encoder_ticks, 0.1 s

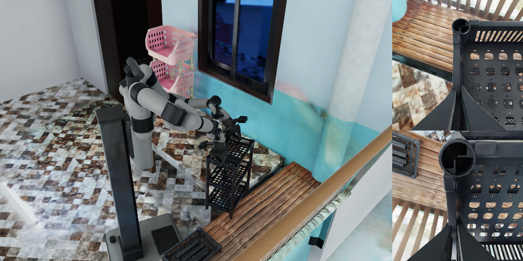R joints -91 71 -107 -115 -18 2 -53, 322 -262 390, 9 -11 -99, 77 64 0, 5. L joints -28 9 -40 -102 30 67 -1, 508 -104 383, 41 -50 -76, -77 -64 1, 5. Camera -291 -1429 1482, 31 76 -56, 93 -38 0
1012,2854,831,739,1840,2068,1440,5,1728,2151,1596,888,2389,2813,2042,5

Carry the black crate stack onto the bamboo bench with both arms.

1011,2874,821,746,1836,2054,1447,0,1732,2121,1584,906,2359,2814,2026,1
